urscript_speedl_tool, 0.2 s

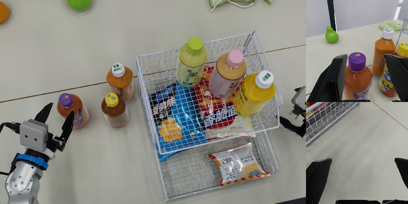R 343 881 309, -48 67 57, 62 -21 76, 82. L -200 755 250, 33 13 94, 94 -1 -33, 47. Camera 942, 0 94 34, 100 0 0

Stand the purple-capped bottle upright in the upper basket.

speedl(in_tool([0.000, 0.000, 0.000, 0.00, 0.00, 0.00]), a=5) # right
rq_move(0) # right
speedl(in_tool([-0.018, -0.020, -0.007, 0.00, 0.00, 0.00]), a=5) # left
rq_move(108) # left
